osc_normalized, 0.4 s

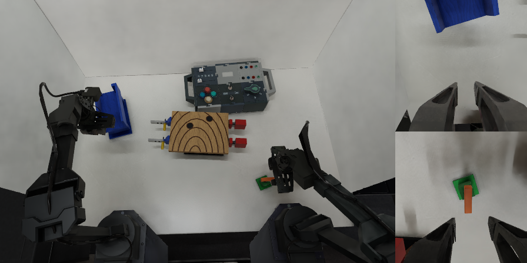R 173 -236 144, 0 0 -100, -100 -1 0, 39. L 329 363 216, 0 0 -100, -8 -100 0, 18. Camera -20 32 1017, 39 -1 -92, -4 -100 -1

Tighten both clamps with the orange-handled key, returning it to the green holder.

done
